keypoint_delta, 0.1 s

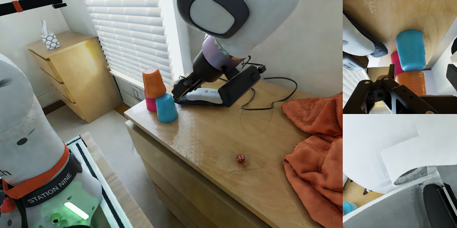R -9 307 477, -50 76 42, -70 -7 -71, 76. Camera 438, -10 62 78, 99 16 0

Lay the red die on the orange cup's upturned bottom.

R507499462535517492510511507
